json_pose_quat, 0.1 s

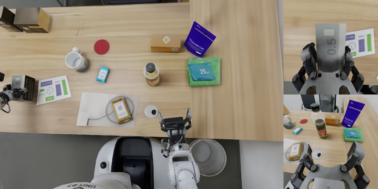R 352 -255 190, 95 11 -30, 12 -99 1, 120. L 464 544 89, 56 2 -83, 5 -100 1, 83. Camera 305 -200 936, 14 10 -98, 1 -99 -10
{"right": {"position": [0.352, -0.255, 0.190], "rotation": [0.032, -0.805, -0.051, -0.591], "gripper": 0.120}, "left": {"position": [0.464, 0.544, 0.089], "rotation": [0.004, -0.955, -0.023, -0.294], "gripper": 0.083}}

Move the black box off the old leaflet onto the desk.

{"left": {"position": [0.466, 0.582, 0.096], "rotation": [0.017, -0.951, -0.055, -0.303], "gripper": 0.042}}
